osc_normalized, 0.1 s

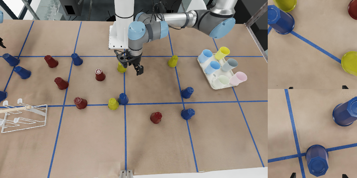R 251 -824 101, 0 0 -100, 97 -22 0, 88. L 403 56 112, 3 1 -100, -85 -53 -3, 88. Camera 849 -3 803, -41 7 -91, 5 100 5

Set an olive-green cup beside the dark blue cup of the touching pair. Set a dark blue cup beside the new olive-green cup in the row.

[0.000, 0.000, 0.000, 0.000, 0.000, 0.000, -1.00, -0.065, -0.062, 0.004, -0.003, 0.007, -0.013, -1.00]
